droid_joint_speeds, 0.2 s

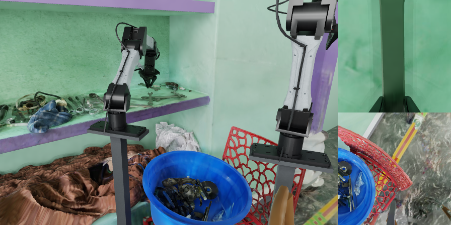R joints -14 78 98 -84 -7 -11, 274 -328 296, 45 1 -89, -2 -100 -2, 98. L joints 11 144 129 -57 -8 -45, 548 408 40, 29 20 -94, 82 -56 13, 15. Camera -714 -176 343, 89 32 -32, 34 -94 0

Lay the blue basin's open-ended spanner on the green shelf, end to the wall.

[0.00, 0.00, 0.00, 0.00, 0.00, 0.00, 0.00, 0.01, 0.01, -0.07, 0.08, -0.04, -0.04, 1.00]
